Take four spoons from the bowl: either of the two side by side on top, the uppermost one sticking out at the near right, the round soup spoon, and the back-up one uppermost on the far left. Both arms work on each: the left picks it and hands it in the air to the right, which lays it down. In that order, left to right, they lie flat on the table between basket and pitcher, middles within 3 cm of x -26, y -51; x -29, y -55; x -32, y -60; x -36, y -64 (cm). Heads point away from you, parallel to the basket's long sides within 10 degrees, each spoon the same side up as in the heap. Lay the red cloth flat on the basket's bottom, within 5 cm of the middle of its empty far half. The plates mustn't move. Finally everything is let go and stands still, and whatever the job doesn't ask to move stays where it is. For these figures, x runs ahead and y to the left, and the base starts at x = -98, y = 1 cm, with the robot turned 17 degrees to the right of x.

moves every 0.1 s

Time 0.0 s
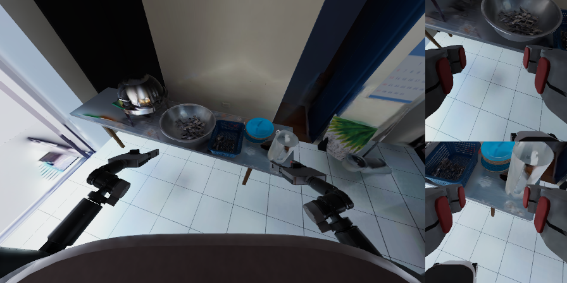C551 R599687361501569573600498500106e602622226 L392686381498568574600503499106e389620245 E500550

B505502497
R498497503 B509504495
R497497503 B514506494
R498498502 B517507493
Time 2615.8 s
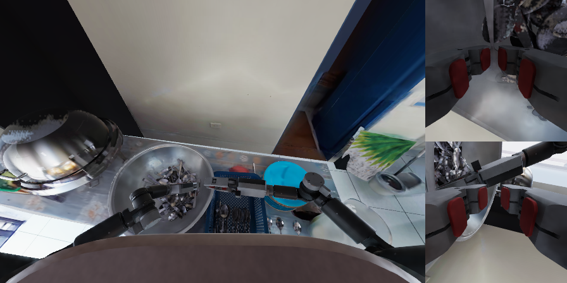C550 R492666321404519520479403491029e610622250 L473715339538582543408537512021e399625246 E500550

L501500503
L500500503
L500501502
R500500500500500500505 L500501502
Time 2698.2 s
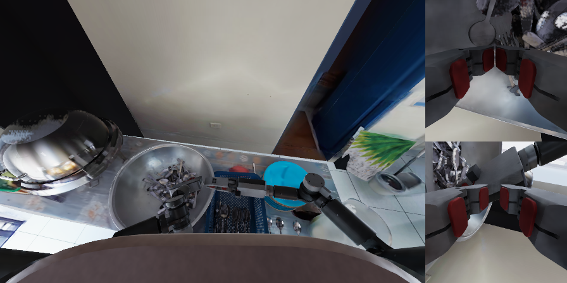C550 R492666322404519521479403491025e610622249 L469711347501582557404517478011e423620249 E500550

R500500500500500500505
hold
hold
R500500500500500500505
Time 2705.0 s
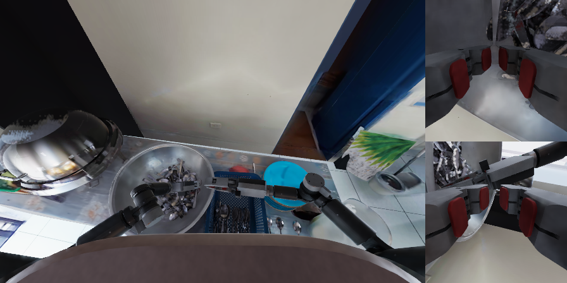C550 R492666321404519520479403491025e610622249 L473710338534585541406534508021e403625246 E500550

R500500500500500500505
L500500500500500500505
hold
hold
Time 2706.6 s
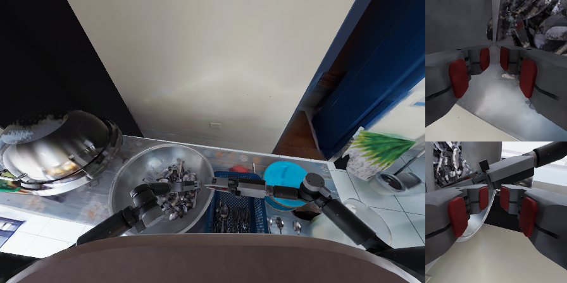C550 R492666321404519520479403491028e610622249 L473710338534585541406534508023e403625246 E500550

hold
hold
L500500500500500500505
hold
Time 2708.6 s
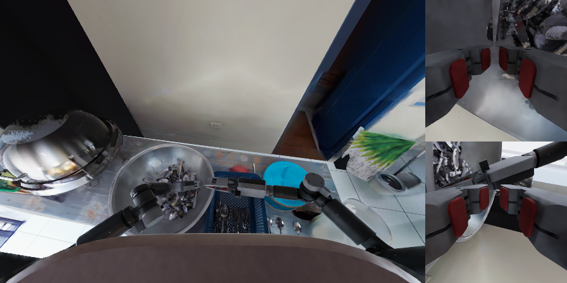C550 R492666321404519520479403491024e610622249 L473710338534585541406534508022e403625246 E500550

R500500501500500500507
hold
hold
hold
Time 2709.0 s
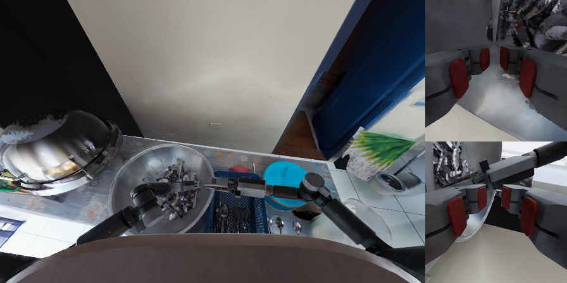C550 R492666321404519520479403491032e610622249 L473710338534585541406534508024e403625246 E500550

hold
hold
L500500500500500500505
hold
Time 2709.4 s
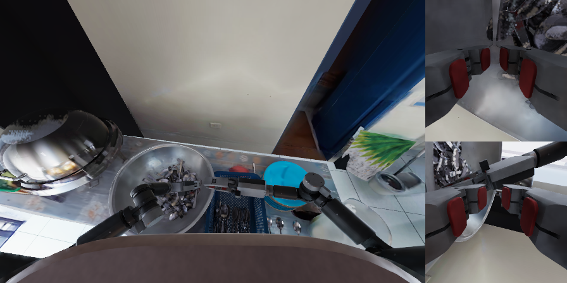C550 R492666321404519520479403491029e610622249 L473710338534585541406534508021e403625246 E500550

hold
hold
hold
hold
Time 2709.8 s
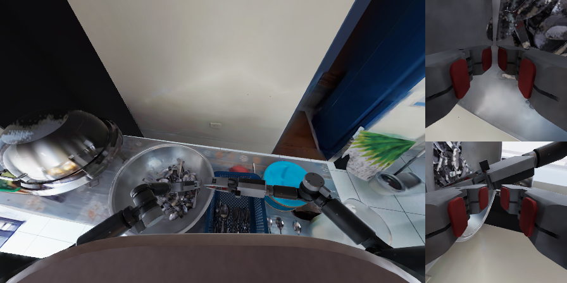C550 R492666321404519520479403491027e610622249 L473710338534585541406534508020e403625246 E500550

hold
R500500500500500500505
hold
hold
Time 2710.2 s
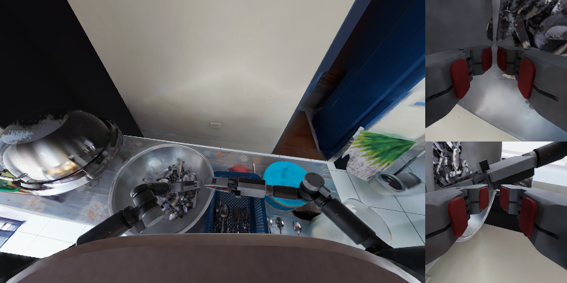C550 R492666321404519520479403491025e610622249 L473710338534585541406534508019e403625246 E500550

R501500500500500500505 L500500500500500500505
hold
hold
R500500500500500500505
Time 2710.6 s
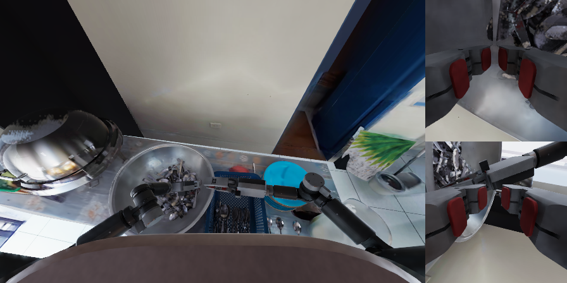C550 R492666321404519520479403491032e610622249 L473710338534585541406534508023e403625246 E500550

hold
hold
hold
R500500500500500500505
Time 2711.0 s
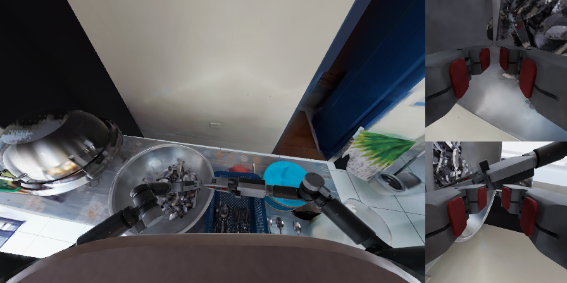C550 R492666321404519520479403491032e610622249 L473710338534585541406534508024e403625246 E500550

hold
hold
R500500500500500500506
hold
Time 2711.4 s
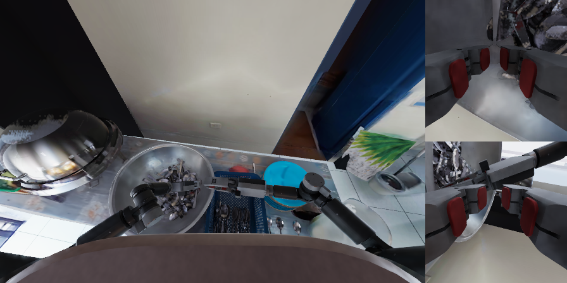C550 R492666321404519520479403491029e610622249 L473710338534585541406534508024e403625246 E500550

hold
hold
hold
L501501500
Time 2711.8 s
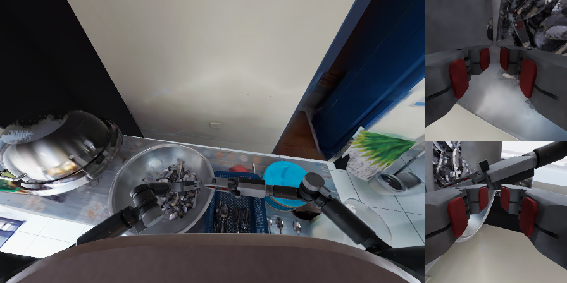C550 R492666321404519520479403491028e610622249 L473710338534585541406534508024e403625246 E500550

L501502500
L501503500
L501503501
L501503501
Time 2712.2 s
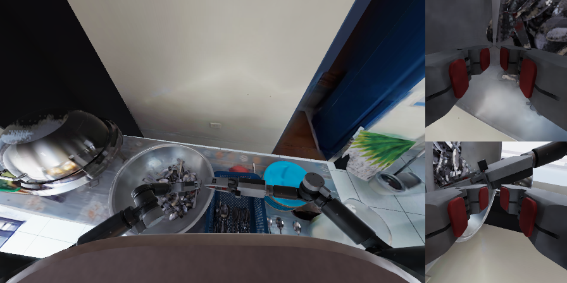C550 R492666321404519520479403491029e610622249 L473711338534585541406534508023e403625246 E500550

R500500500500500500506 L501503500
L501502500
hold
R500500500500500500507 L501502500
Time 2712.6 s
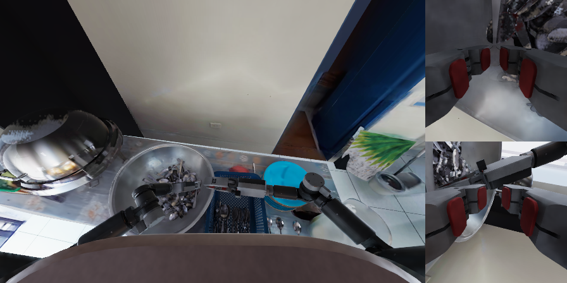C550 R492666321404519520479403491032e610622249 L474712338534585541406534508021e404625246 E500550

L501503500
L501502500
R500500500500500500506 L501502501
L501503501
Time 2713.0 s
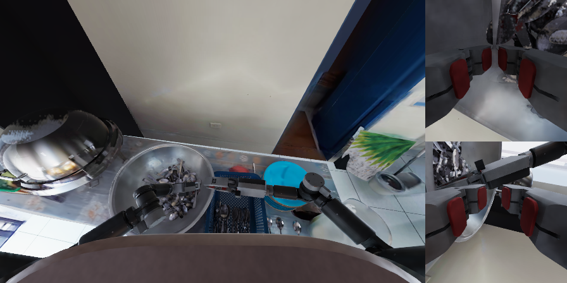C550 R492666321404519520479403491029e610622249 L474713338534585541406534508021e404625246 E500550

L501502501
L501502500
L501502500
L501502500
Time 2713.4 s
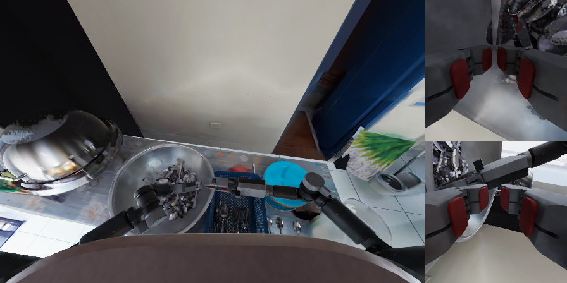C550 R492666321404519520479403491027e610622249 L474713338534585541406534508019e404624246 E500550

L501502500
L501502500
hold
L501501501
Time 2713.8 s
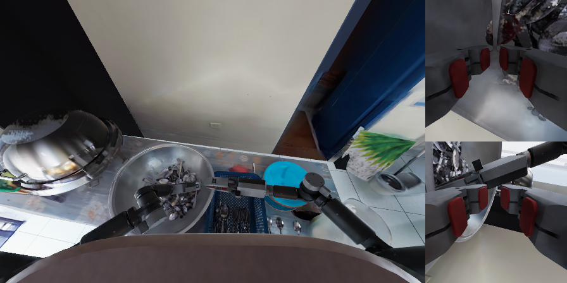C550 R492666321404519520479403491030e610622249 L475714338534585541406534508024e404624246 E500550

R500500500500500500505
hold
L501501500
R500500500500500500506
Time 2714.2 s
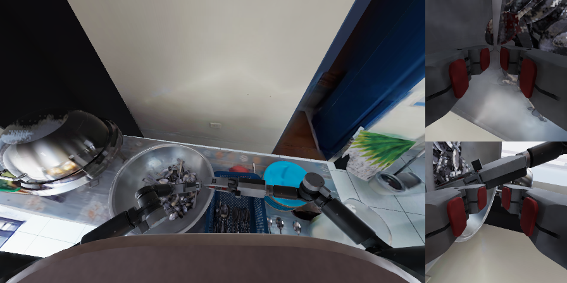C550 R492666321404519520479403491032e610622249 L475714338534585541406534508024e405624247 E500550

L500501500
L500502500
R500500500500500500506
L500501501
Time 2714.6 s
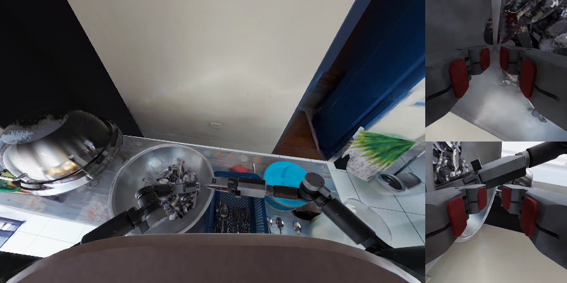C550 R492666321404519520479403491028e610622249 L475715338534585541406534508022e405624247 E500550

L501501501
R500500500500500500505 L501502500
hold
hold
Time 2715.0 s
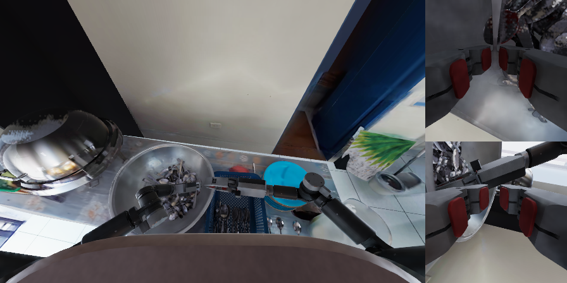C550 R492666321404519520479403491028e610622249 L475715338534585541406534508021e405624247 E500550

L501501501
hold
L500501500
L500502500
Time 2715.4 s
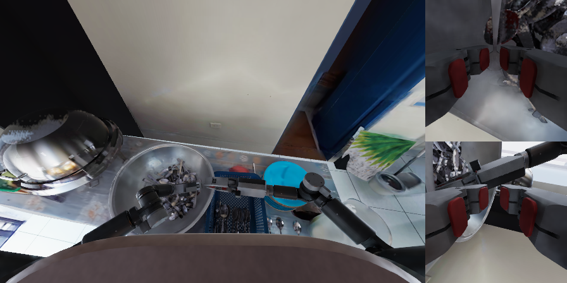C550 R492666321404519520479403491026e610622249 L475715338534585541406534508024e405624247 E500550

R500500500500500500506
L501501500
L500500500
R500501500500500500506
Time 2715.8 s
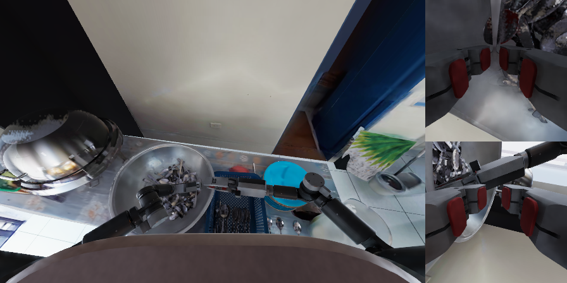C550 R492666321404519520479403491032e610622249 L475715339534585541406534508022e405624247 E500550

hold
hold
R500500500500500500505
hold
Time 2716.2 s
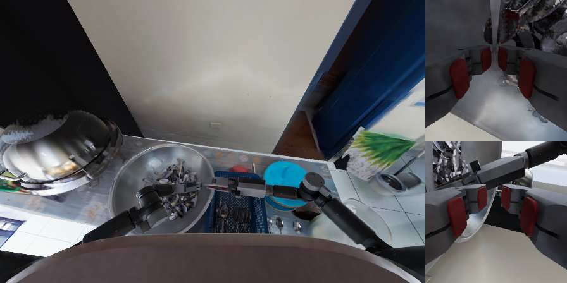C550 R492666321404519520479403491028e610622249 L475715339534585541406534508022e405624247 E500550

hold
R500500500500500500505
hold
hold
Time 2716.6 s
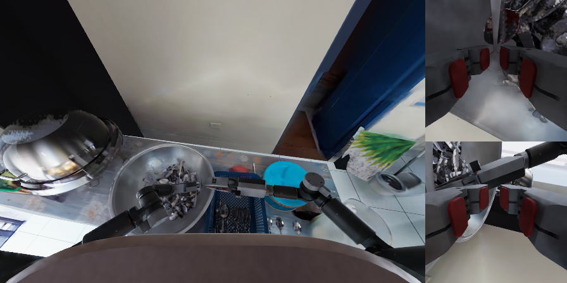C550 R492666321404519520479403491025e610622249 L475715339534585541406534508024e405624247 E500550

hold
hold
hold
hold
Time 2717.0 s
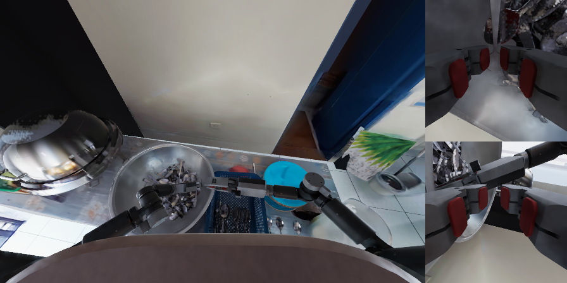C550 R492666321404519520479403491031e610622249 L475715339534585541406534508024e405624247 E500550

R500500500500500500505
hold
hold
R500500500500500500505
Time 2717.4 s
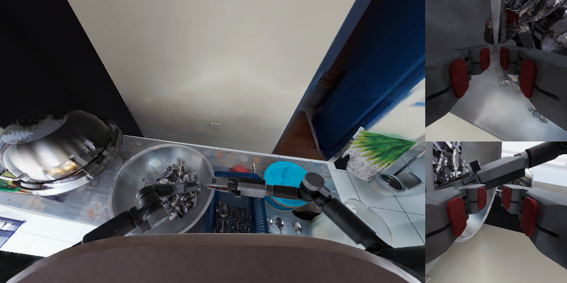C550 R492666321404519520479403491032e610622249 L475715339534585541406534508022e405624247 E500550

hold
hold
R500500500500500500506
hold
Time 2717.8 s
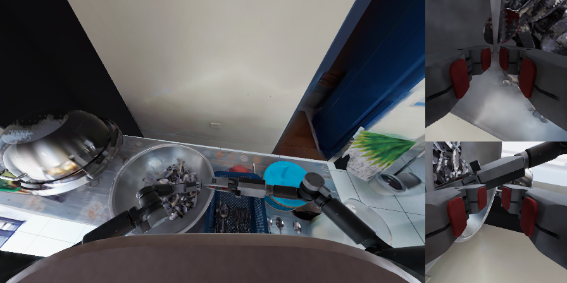C550 R492666321404519520479403491028e610622249 L475715339534585541406534508021e405624247 E500550

hold
R500500499500500500505
R501501500
R500501500
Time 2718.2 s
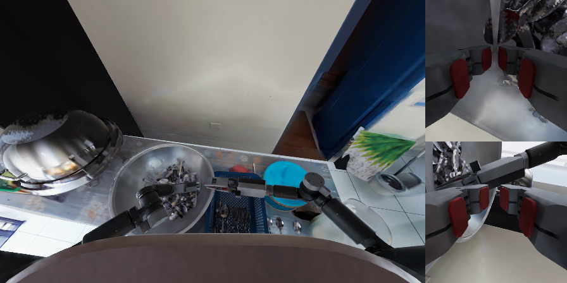C550 R492666321404519520479403491028e610622249 L475715339534585541406534508021e405624247 E500550

hold
hold
hold
hold
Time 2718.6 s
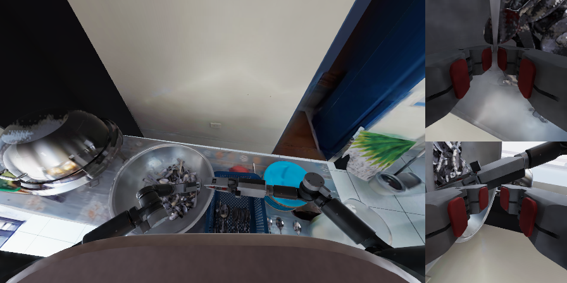C550 R492666321404519520479403491029e610622249 L475715339534585541406534508022e405624247 E500550

R500500500500500500506
hold
hold
R500500500500500500506
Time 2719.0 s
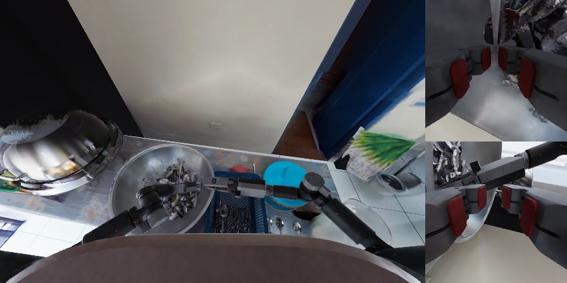C550 R492666321404519520479403491032e610622249 L475715339534585541406534508023e405624247 E500550

hold
hold
R501500500500500500507
hold
